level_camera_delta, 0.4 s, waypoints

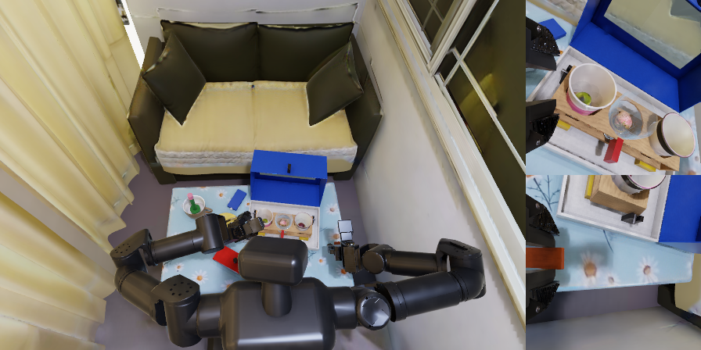R 324 1285 480, 4 86 51, 100 -8 5, 25. L -38 1247 570, 36 73 58, 41 44 -80, 34. Camera 1392, 1 84 55, 100 -1 0

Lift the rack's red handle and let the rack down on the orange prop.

R475492503536506503485 L548517463525483461500
